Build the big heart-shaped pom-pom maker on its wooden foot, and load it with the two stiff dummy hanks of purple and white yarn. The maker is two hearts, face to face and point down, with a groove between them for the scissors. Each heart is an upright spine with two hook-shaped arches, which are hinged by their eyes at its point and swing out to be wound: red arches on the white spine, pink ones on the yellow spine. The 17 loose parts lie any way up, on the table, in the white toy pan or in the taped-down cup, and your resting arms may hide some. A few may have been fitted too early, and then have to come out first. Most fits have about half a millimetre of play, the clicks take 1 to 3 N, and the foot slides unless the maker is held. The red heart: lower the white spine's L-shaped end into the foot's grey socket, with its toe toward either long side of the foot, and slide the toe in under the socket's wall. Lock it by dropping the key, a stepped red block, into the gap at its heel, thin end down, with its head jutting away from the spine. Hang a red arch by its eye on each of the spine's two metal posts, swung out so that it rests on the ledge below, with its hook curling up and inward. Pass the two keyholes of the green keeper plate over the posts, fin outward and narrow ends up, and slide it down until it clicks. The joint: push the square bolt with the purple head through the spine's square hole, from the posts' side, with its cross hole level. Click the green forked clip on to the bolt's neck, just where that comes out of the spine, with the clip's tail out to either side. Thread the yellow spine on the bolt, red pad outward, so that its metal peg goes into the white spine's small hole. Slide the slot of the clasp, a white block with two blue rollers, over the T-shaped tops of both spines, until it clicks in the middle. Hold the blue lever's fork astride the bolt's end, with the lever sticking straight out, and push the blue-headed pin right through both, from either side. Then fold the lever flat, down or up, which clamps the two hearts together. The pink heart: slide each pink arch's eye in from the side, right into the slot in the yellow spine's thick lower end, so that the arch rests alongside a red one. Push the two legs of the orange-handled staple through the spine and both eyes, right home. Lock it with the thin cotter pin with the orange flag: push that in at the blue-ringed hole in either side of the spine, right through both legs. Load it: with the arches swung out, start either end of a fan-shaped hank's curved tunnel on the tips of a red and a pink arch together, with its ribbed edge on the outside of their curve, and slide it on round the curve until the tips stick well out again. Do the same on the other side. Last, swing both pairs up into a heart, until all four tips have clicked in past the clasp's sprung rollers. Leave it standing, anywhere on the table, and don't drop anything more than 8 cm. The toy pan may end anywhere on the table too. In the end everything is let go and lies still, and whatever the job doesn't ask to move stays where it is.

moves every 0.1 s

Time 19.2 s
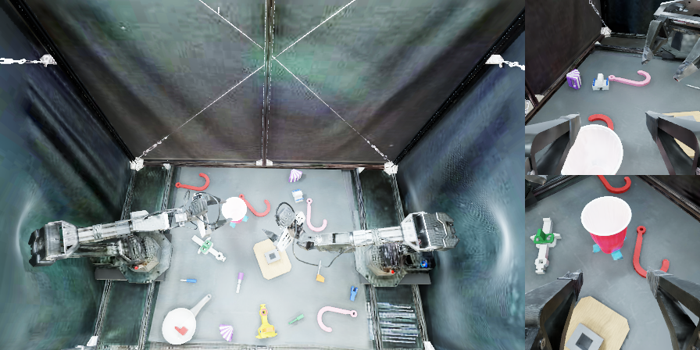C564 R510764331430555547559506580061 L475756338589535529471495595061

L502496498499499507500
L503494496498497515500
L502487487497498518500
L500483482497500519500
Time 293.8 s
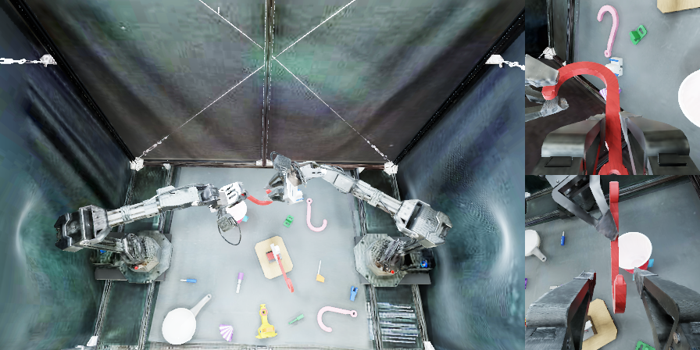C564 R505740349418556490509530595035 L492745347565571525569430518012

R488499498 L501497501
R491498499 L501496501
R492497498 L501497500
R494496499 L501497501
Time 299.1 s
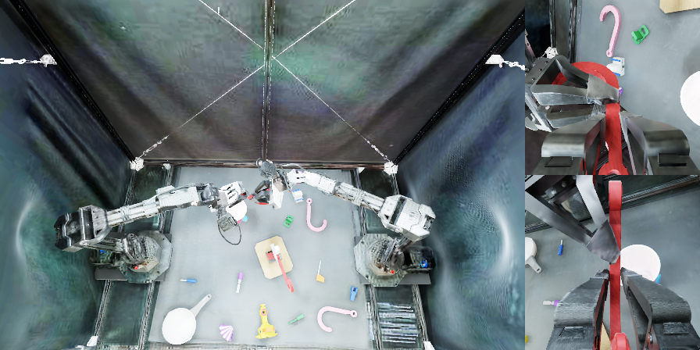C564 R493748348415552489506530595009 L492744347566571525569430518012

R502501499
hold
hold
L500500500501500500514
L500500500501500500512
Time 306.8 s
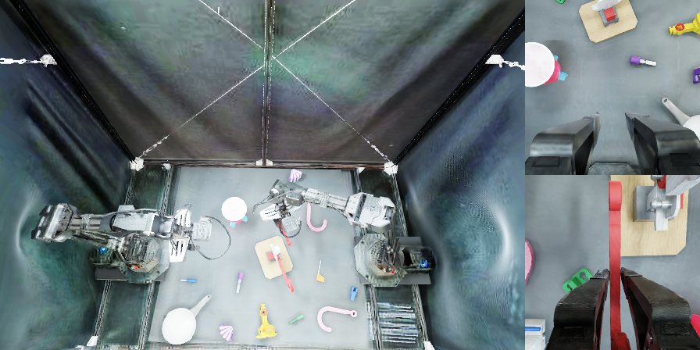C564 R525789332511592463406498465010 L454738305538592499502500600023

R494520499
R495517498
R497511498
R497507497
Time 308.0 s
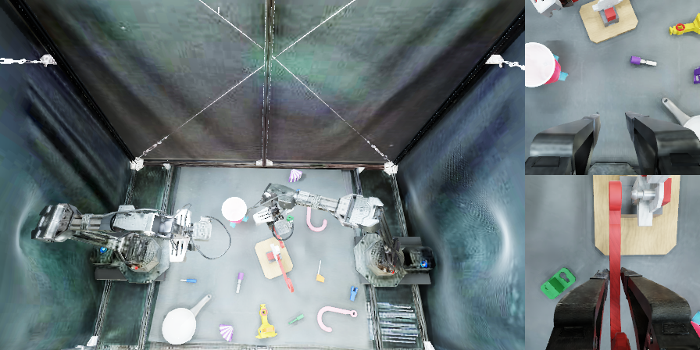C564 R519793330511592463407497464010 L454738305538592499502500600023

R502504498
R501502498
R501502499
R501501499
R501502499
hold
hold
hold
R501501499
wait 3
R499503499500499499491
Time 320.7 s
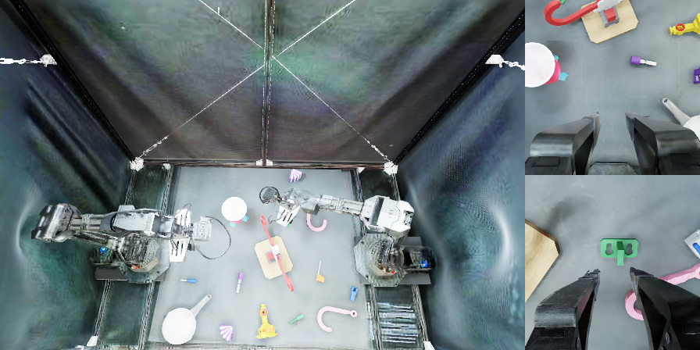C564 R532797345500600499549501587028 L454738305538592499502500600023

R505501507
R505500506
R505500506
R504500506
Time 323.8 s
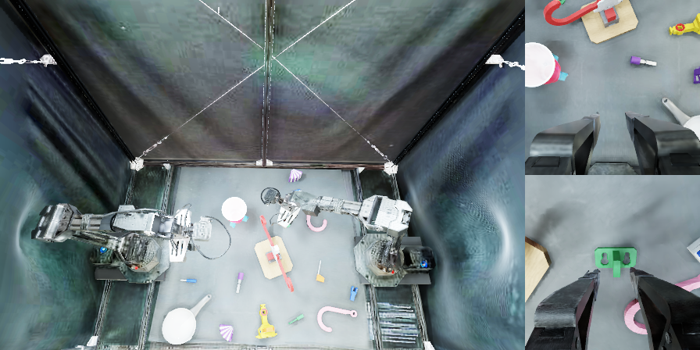C564 R533803346498600501550500586028 L454738305538592499502500600023

R503515501
R504515502
R503515502
R503513501
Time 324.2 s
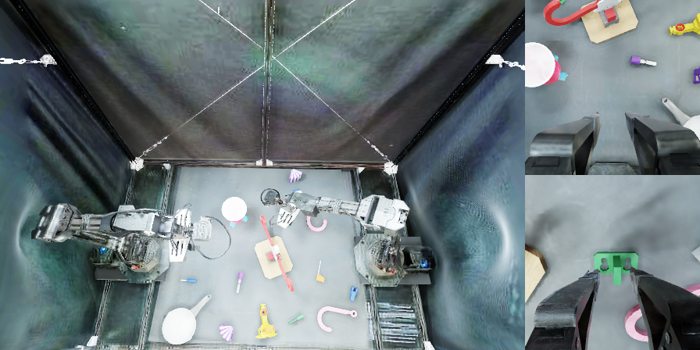C564 R533806346498600501550500586028 L454738305538592499502500600023

R504511501
R504508501
R504507501
R504507501
R503506501
R503505501
R504506502
R503505502
R503506501
R503506501
R504506502
R503506501
R503506501
R504506502
R503506501
R503506501
R503506501
R504506502
R502505502
R503505501
R503505501
R503505502
R503505502
R503505501
R503506501
R503505501
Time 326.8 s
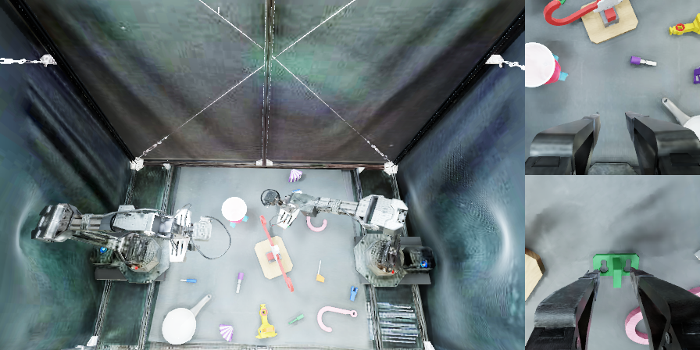C564 R533807346498600501550500586028 L454738305538592499502500600023

R503505501
R503505501
R503504501
R502504501
R502504501
R503504501
R503504501
R502504501
R502504501
R502504501
R502504501
R504507501
R504509501
R504508501
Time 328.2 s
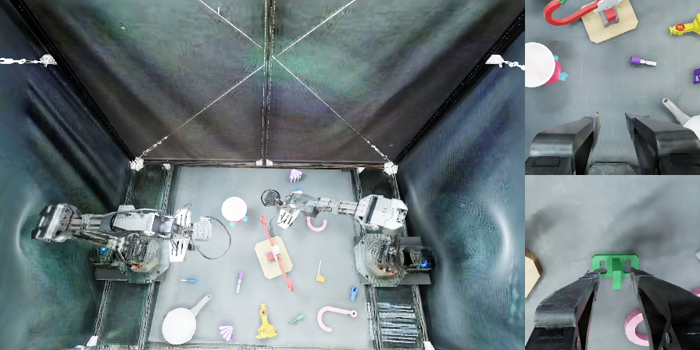C564 R533808346498600501551500586028 L454738305538592499502500600023

R504506501
R503504501
R503504501
R502503501
R502504501
R502504501
R502504501
R503504501
R502504501
R503504501
R502503501
R503504501
R502503501
R501503501
R501503501
R502503500
R501502501
R501502501
R501502501
R501502501
R501502501
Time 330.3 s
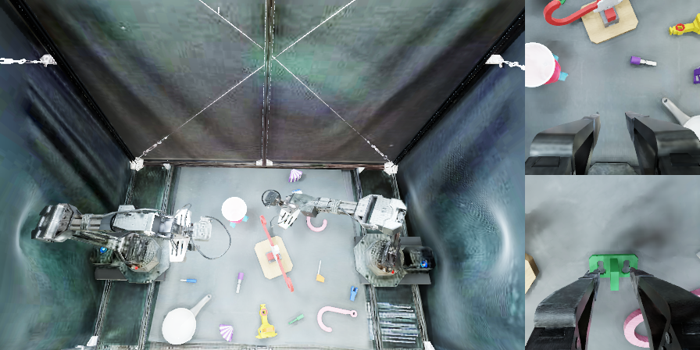C564 R534809346499600501551500586028 L454738305538592499502500600023

R501502500
hold
R499500499
R499498499
R499498499
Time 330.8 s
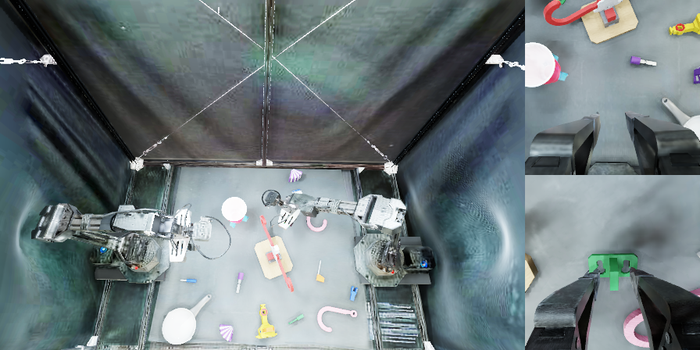C564 R534809346499600501551500586028 L454738305538592499502500600023

R498498499
R497498499
R497498499
R498499499
R497498500
R497499500
R498499500
R498499500
R497498500
R497498500
R498499500
R498499500
R498499500
R497498500
R498499501
R498499500
R498499500501500501472
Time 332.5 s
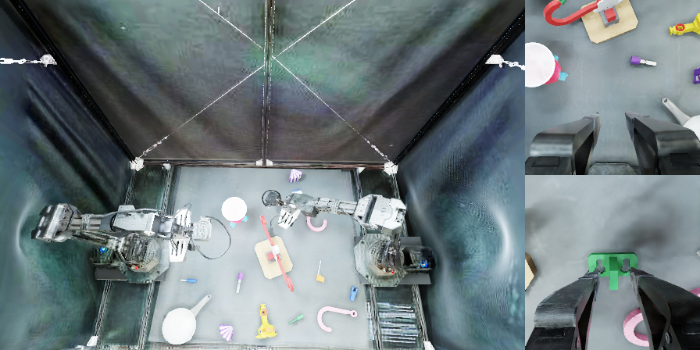C564 R535809346500600501551500586021 L454738305538592499502500600023

R498499500501500501472
R498499499500499501485
R498499500500500501494
R499499499500500501494
R498498500500500501494
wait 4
R499483500
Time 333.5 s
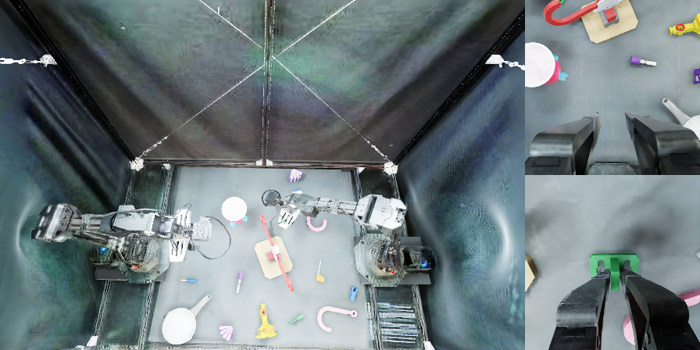C564 R534809346499600501551500586007 L454738305538592499502500600023

R499467500
R500460506504498505494
R502462512507496508494
R506471523511495511494
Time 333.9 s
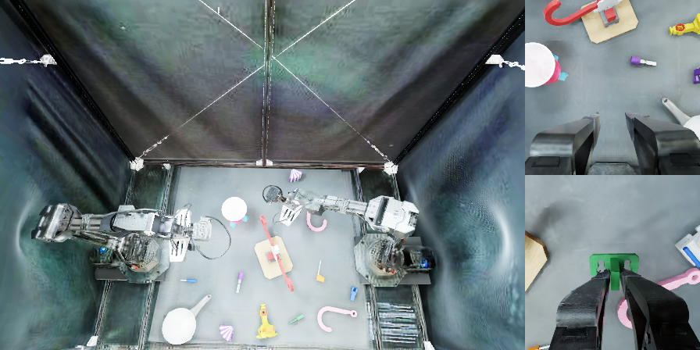C564 R534797348493600505547499588007 L454738305538592499502500600023

R511480530514495512494
R512484536517496513494
R511486536519496512494
R509486534520495512494
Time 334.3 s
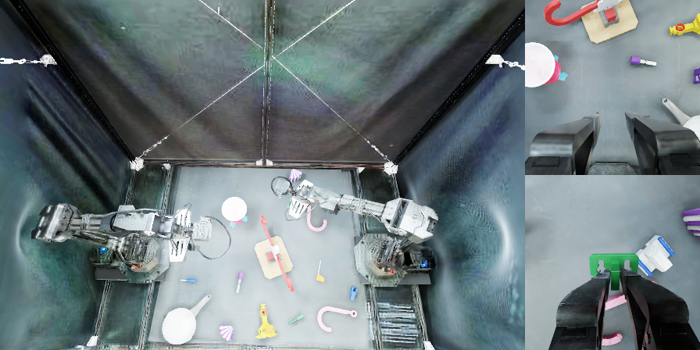C564 R537791360477594525543487589007 L454738305538592499502500600023

R508487532520495511494
R505487529519494511494
R503487527518494512494
R499490521517492513494
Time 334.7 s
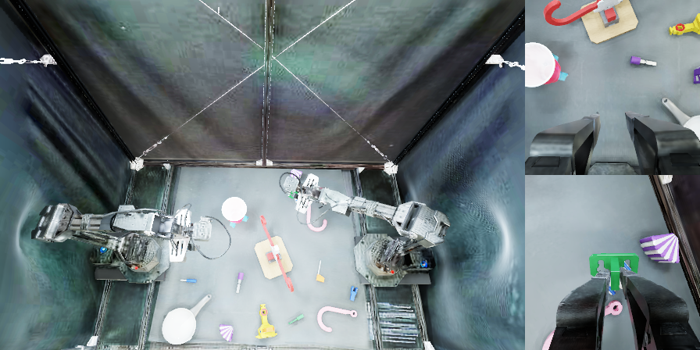C564 R538786370463583541539474588007 L454738305538592499502500600023

R497491516516490512494
R493493506514487512494
R490496499511485513494
R488501489508483512494
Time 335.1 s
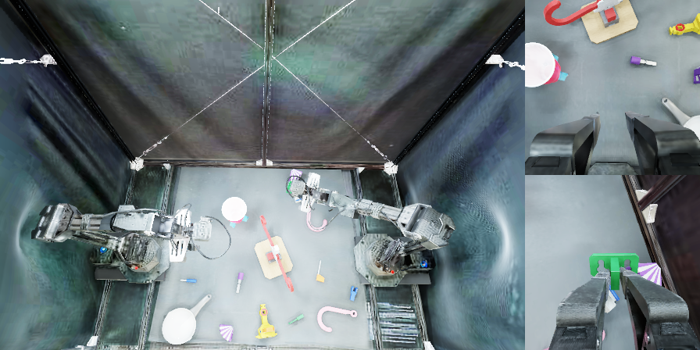C564 R535782373442566547530463588007 L454738305538592499502500600023

R486504481505482512494
R487508472501481511494
R488512467498480510494
R491517462495480508494
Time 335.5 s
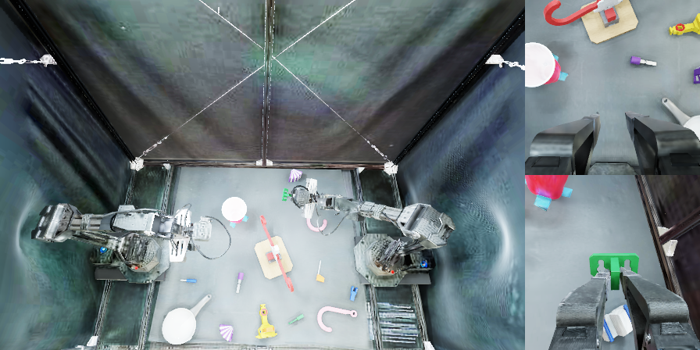C564 R530783363423555533513463592007 L454738305538592499502500600023

R492519460494480508494
R496516471494487505494
R499515470493488504494
R500517464491487504494
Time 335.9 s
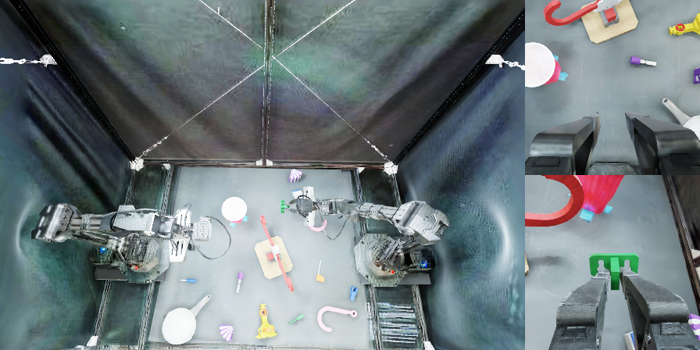C564 R527786352415550515498468595007 L454738305538592499502500600023

R501515470491489503494
R503514468490489504494
R504515464489487505494
R504514469490490503494
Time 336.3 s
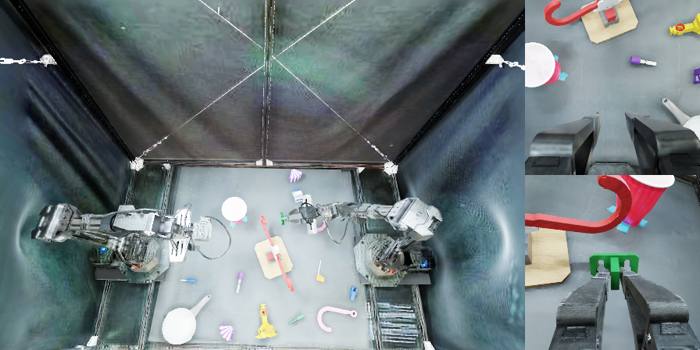C564 R527789342411545499486475596007 L454738305538592499502500600023

R505511467489489504494
R507511462488487506494
R507510469489490504494
R508507468488491505494
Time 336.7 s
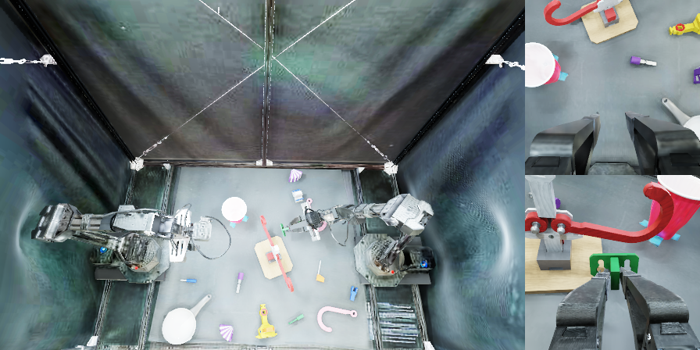C564 R528790330409537480473484595007 L454738305538592499502500600023

R510506464486490507494
R509505472489492506494
R509503474489493507494
R510502475488494508494
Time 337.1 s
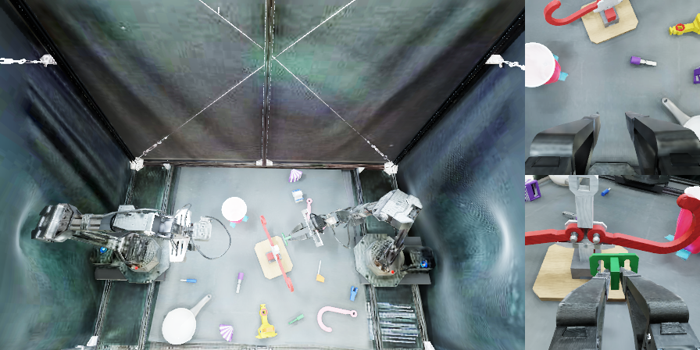C564 R530790321409525467464491593007 L454738305538592499502500600023

R509501478488495507494
R510499481488498510494
R510498483488499513494
R508498488490501510494
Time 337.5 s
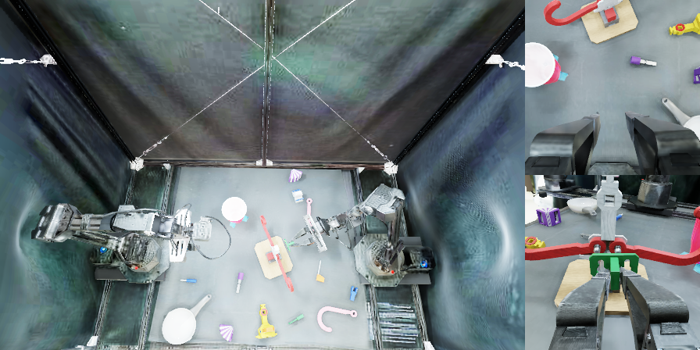C564 R532788315408507461461495592007 L454738305538592499502500600023

R503500492492501505494
R499503492495501501494
R496503491496500500494
R495504491497500500494
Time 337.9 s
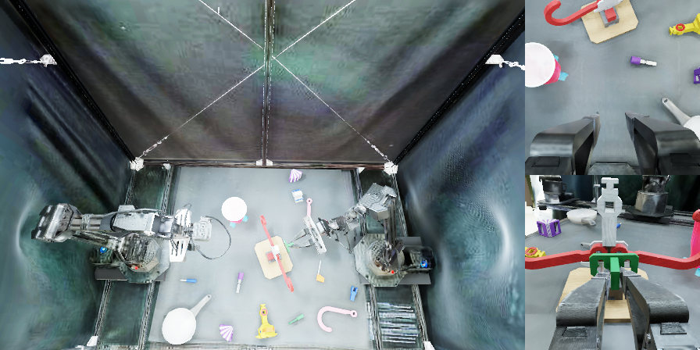C564 R530788314407502463463498593007 L454738305538592499502500600023

R495503492497500501494
R495503493497501501494
R496502493
R499503494
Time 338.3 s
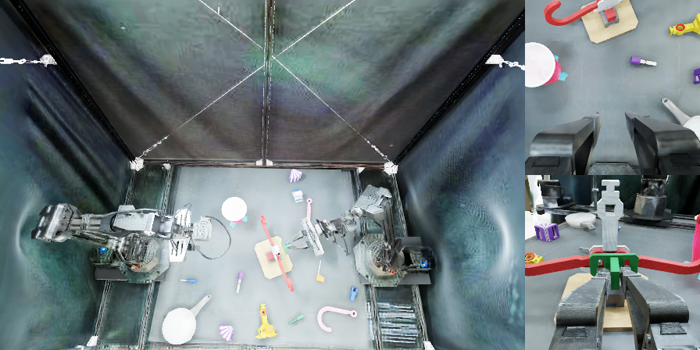C564 R528788313407500464464498593007 L454738305538592499502500600023

R501503496
R502503496
R502503496
R502503496
R502503496
R502503495
R502504496
R502503496
R502503495
R503503495
R503503496
R502503495
R503503496
R503503496
R500504494498499500494
R498506493
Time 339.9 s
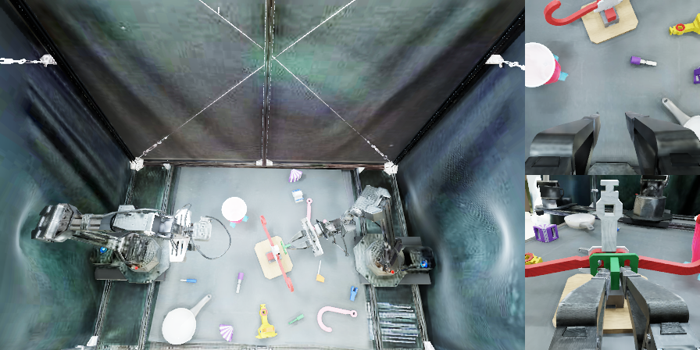C564 R527788313407499464464498593007 L454738305538592499502500600023

R498506492498498500494
R498507492497498501494
R497506492497499502494
R498506492
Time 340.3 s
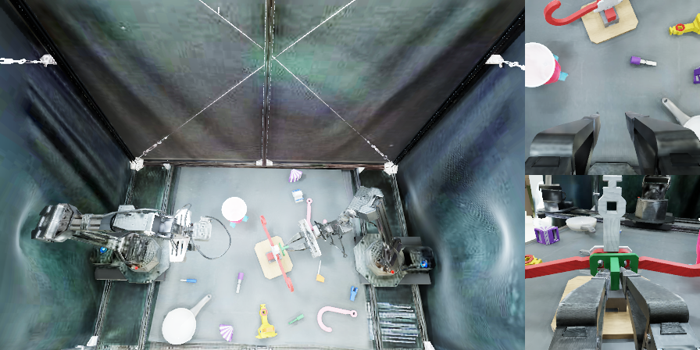C564 R526789312407496464464498593007 L454738305538592499502500600023

R500504494
R501504496
R502503496
R502504496
R503503496
R503503495
R503503496
R503503496
R503503496
R503503496
R503503496
R503503496
R503503495
R503503495
R503503494499499497494
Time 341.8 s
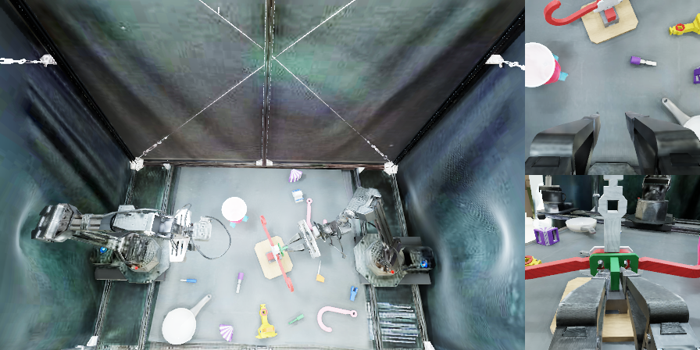C564 R525790311407496464464498593007 L454738305538592499502500600023

R503502495
R503502495
R503501495
R503501495
R503500495
R503500495
R504501495
R504501495
R504501495
R504501495
R504501495
R504501495
R504501495
R504499494499499498494
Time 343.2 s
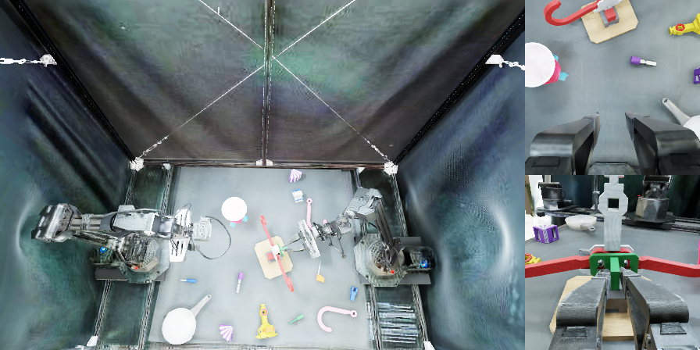C564 R525790311407497464464497593007 L454738305538592499502500600023

R505498494499499496494
R505499494499499496494
R505501495498499497494
R505502494498499498494
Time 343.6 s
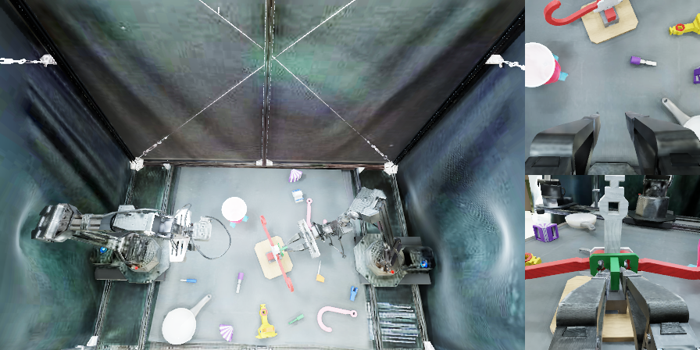C564 R525789311407499464464497593007 L454738305538592499502500600023

R505502494497499498494
R504502495497500498494
R504501495
R505501494
R505501494
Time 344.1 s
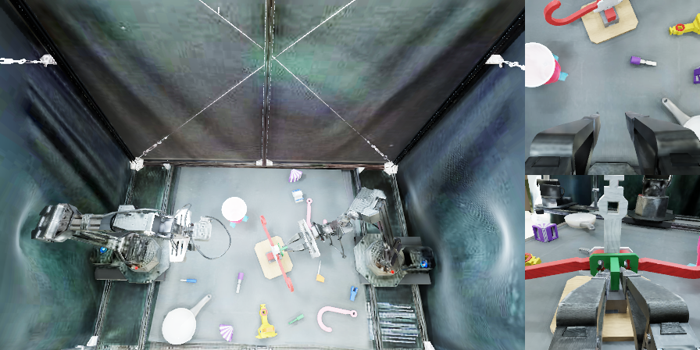C564 R525789311407499464464497593007 L454738305538592499502500600023

R505502494
R504501495
R504501494
R505501494
R505501494
R505501494
R504501495
R505501494
R503500495
R503501496
R502501496
R502500497
R503501496
R503501497
R503501496
R503501497
R502500497
R502501497
R502501497
R499501496
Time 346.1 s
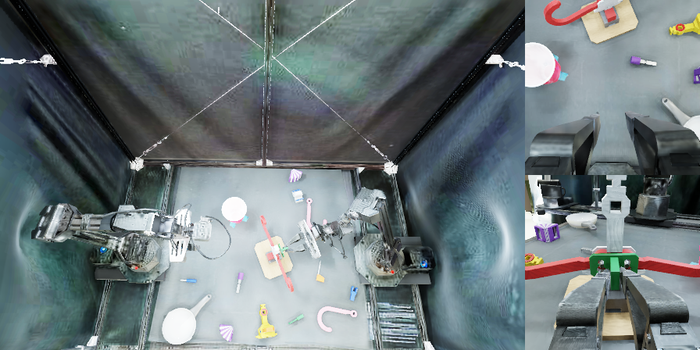C564 R525789311407499464464498593007 L454738305538592499502500600023

R497500495499499498494
R497501496
R496500496
R495500496
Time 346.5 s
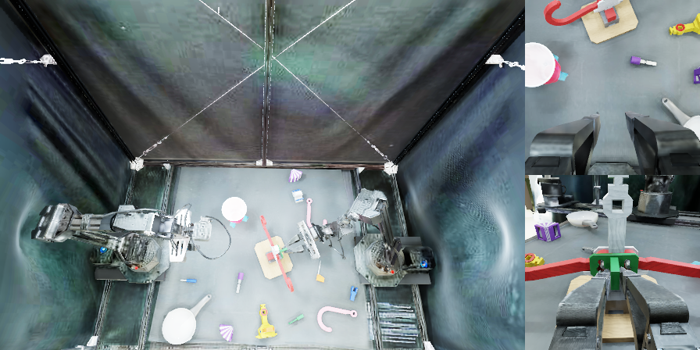C564 R524790310407501463463499593007 L454738305538592499502500600023

R493499495
R492499495500499501494
R495499495
R497500497
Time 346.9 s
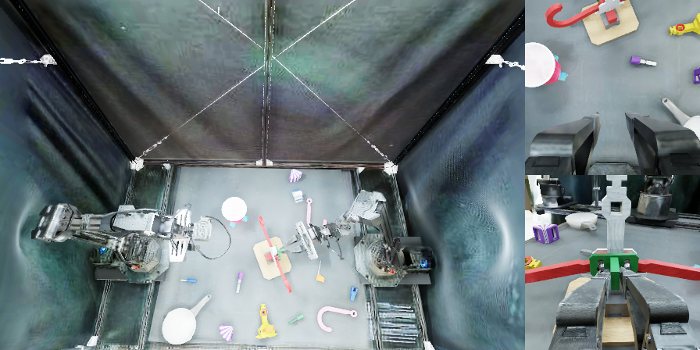C564 R522789309407500464464499593007 L454738305538592499502500600023

R499501497
R500501497
R500502496
R500501496
R500502496
R500501497
R500501496
R500501496
R500501497
R500501496
R500502496
R500502497
R500501497
R500502496
R500502496
R500502496
R499501496
R497501495500499499494
R495501494
R494500494500498498494
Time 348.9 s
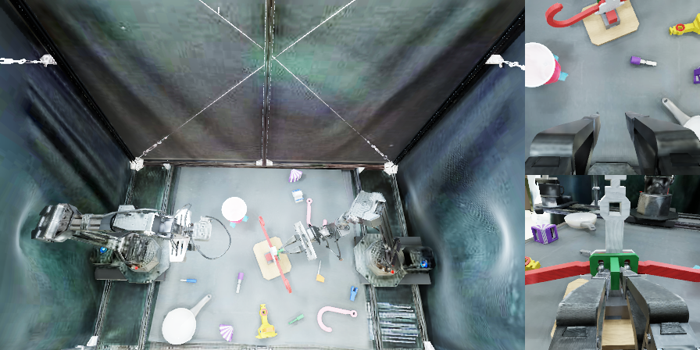C564 R521789309407501464464498593007 L454738305538592499502500600023

R497500494
R499500496
R500499498
R500500498
R500500497
R500500497
R500499498
R500500497
R500500498
R500500497
R500500497
R500500498
R500500498
R500500498
R503503499499500499494
R506505501
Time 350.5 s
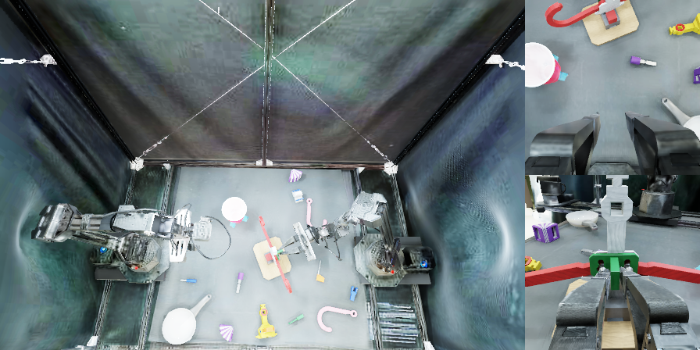C564 R521789308407502463463499593007 L454738305538592499502500600023

R508507501
R509510502499501498494
R507509501
R506510500499501496494
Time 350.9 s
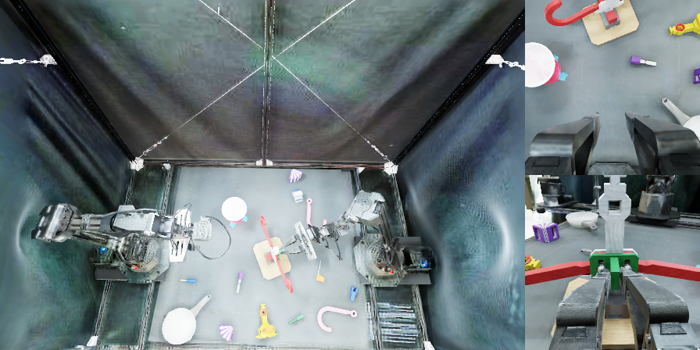C564 R521790309407501463463498593007 L454738305538592499502500600023

R506513499499501495494
R507516499499500494494
R507514498499500495494
R506512498499500496494
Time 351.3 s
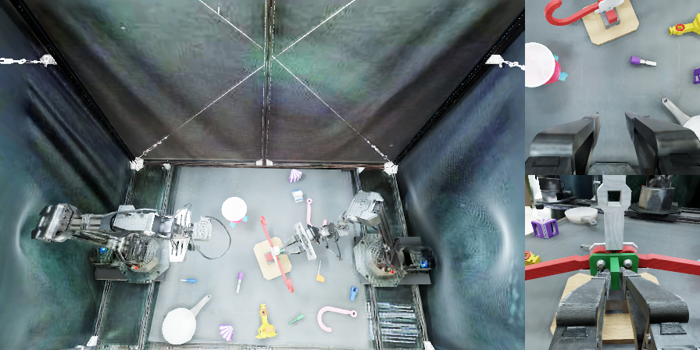C564 R522792309407503463463499593007 L454738305538592499502500600023

R505509499499500497494
R505509499499500497494
R505508499499500496494
R505508499499500497494
R505508499500500497494
R505509499499500496494
R505508499499500497494
R505509499499500496494
R505508499499500497494
R505508499499500497494
R505508499499500496494
R505508499499500496494
R505508499499500497494
R505508499499500497494
R503505499500500498494
R500502499500500500494
R501503499500500500520
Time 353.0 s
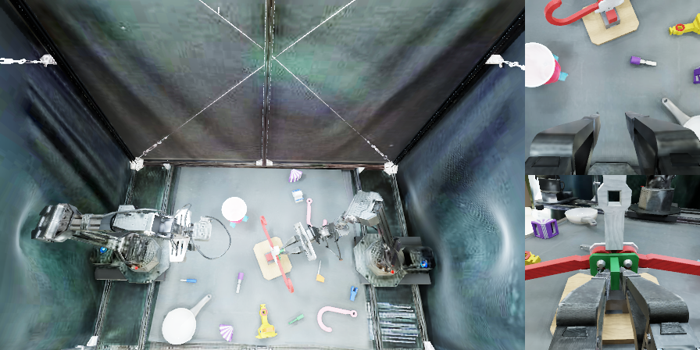C564 R522792309407502463463499593009 L454738305538592499502500600023

R502504500500500499520
R501503499500500499515
R501503500
R501503500
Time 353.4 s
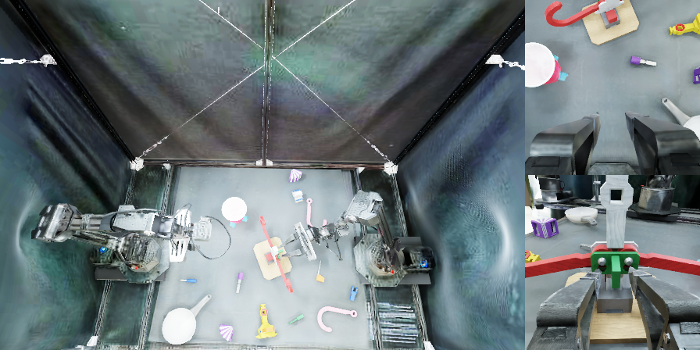C564 R522792309407502463463499593026 L454738305538592499502500600023

R501502499
R501502500
R502502499
R502502500
R501502499
R501502500
R501502499
R501502499
R501502499
R502502500
R501502499
R501502499
R501502500
R502502499
R502502499
R515502505
R529501510
R527501512
R515500516503498496517
